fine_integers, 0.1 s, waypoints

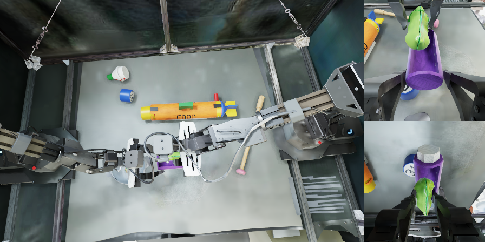R -64 4 153, 0 50 -87, -100 0 0, 27. L -71 55 94, 0 -88 -48, -100 1 -1, 52. Camera -181 -17 835, 32 -1 -95, -9 -100 -1
-6374,410,15286,-19285,19313,5168,2685,-7090,5467,9355,15542,-15812,9375,5212

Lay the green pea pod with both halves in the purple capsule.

-6904,1259,15486,-19091,19133,5570,914,-7347,5084,9585,15583,-15563,9337,3524
